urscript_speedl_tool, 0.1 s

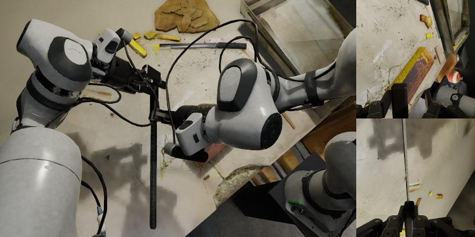R -64 706 232, -68 67 29, -70 -71 0, 17. L -61 701 317, 71 71 -1, 71 -71 -1, 57. Camera 943, 0 95 31, 100 0 0

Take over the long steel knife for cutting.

speedl(in_tool([0.000, 0.000, 0.000, 0.00, 0.00, 0.00]), a=5) # right
rq_move(255) # right
speedl(in_tool([0.004, -0.001, 0.000, 0.00, 0.00, 0.00]), a=5) # left
rq_move(95) # left
